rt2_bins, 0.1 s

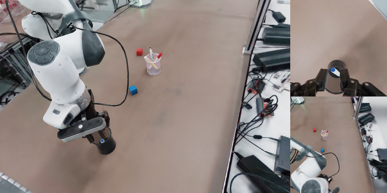R 542 -416 179, 1 1 -100, -70 -72 -1, 24. Camera 902 -625 751, -36 57 -74, 90 43 -11

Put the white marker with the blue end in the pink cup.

0 126 129 127 128 129 126 136
